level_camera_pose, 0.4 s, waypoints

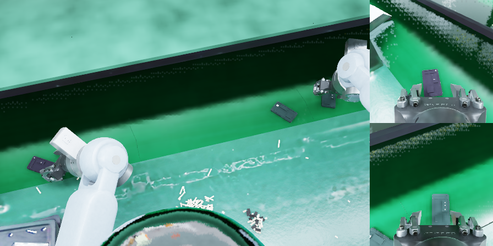R 404 1001 700, 7 91 41, 99 0 -17, 57. L -351 1002 489, -63 71 32, 46 0 89, 58. Camera 1021, 0 85 52, 100 0 0
R601750425507591541599500483057 L412750372437571532546500589058

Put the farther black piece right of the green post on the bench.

R602750425507591541599500483056 L412750372437571533546500589056
